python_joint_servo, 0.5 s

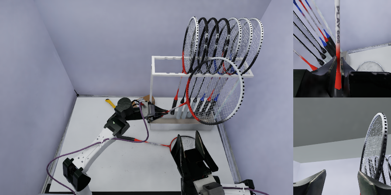R joints 86 62 66 80 23 -70, 106 -138 645, 38 8 92, 25 -97 -2, 55. L joints -39 100 105 3 48 17, 321 -97 462, 7 -99 13, -92 -12 -39, 7. Camera -124 -2 1129, 62 0 -78, 2 -100 2
right.servo_j([1.509, 1.085, 1.145, 1.388, 0.409, -1.220])
right.gripper.move(0.055)
left.servo_j([-0.685, 1.738, 1.829, 0.058, 0.835, 0.293])
left.gripper.move(0.007)

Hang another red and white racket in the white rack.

right.servo_j([1.512, 1.093, 1.169, 1.373, 0.382, -1.219])
left.servo_j([-0.681, 1.703, 1.839, 0.270, 0.854, 0.242])
left.gripper.move(0.000)
